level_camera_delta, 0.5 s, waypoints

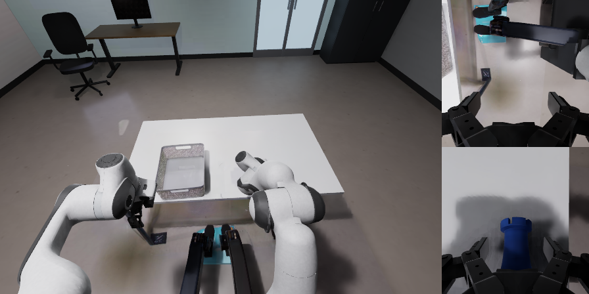R 246 1050 716, 52 85 10, 19 0 -98, 70. L -323 754 377, -1 100 1, 5 1 -100, 85. Camera 1075, -2 71 70, 100 3 0

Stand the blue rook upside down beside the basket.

R500500500500500500447
